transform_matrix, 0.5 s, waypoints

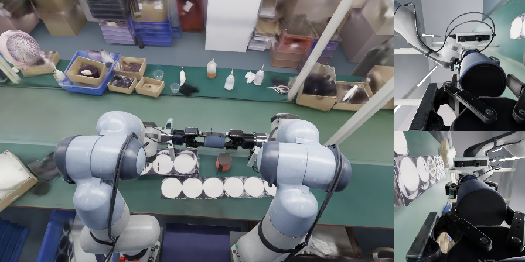R 440 -84 257, 0 100 0, 0 0 100, 80. L 434 -27 258, -4 -100 0, 0 0 -100, 88. Camera -90 22 1123, 55 0 -83, 5 -100 3
right matrix: -1.000 0.003 0.003 0.440 0.003 0.003 1.000 -0.084 0.003 1.000 -0.003 0.257; gripper: 0.080
left matrix: -0.999 0.004 -0.038 0.434 0.038 0.001 -0.999 -0.027 -0.004 -1.000 -0.001 0.258; gripper: 0.088

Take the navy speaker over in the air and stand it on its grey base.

right matrix: -1.000 0.002 0.003 0.441 0.003 0.002 1.000 -0.085 0.002 1.000 -0.002 0.258; gripper: 0.039
left matrix: -1.000 -0.002 0.000 0.440 0.000 0.006 -1.000 -0.037 0.002 -1.000 -0.006 0.257
